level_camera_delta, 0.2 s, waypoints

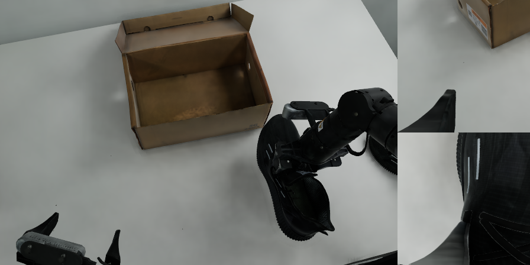R 197 677 251, -25 96 -8, 96 26 13, 81. L -192 602 108, 11 54 83, 96 17 -24, 100. Camera 810, 0 90 43, 100 0 0

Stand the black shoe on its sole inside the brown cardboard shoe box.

R485461505502534509460 L518473523493512516500
